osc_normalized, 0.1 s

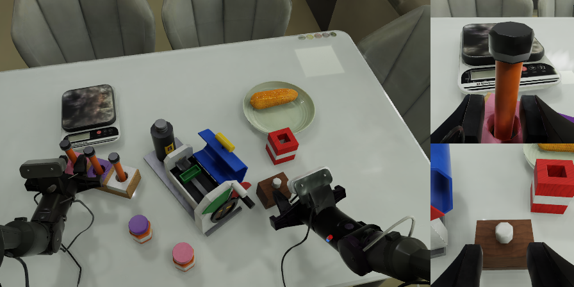R 324 -198 90, 79 23 -57, 28 -96 0, 34. L 495 259 61, 95 -12 -27, -12 -99 1, 25. Camera 13 7 743, 57 -9 -82, -16 -99 0

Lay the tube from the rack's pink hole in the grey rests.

[0.000, 0.000, 0.000, 0.000, 0.000, 0.000, 0.28, 0.001, -0.002, 0.001, 0.000, 0.000, 0.000, 1.00]
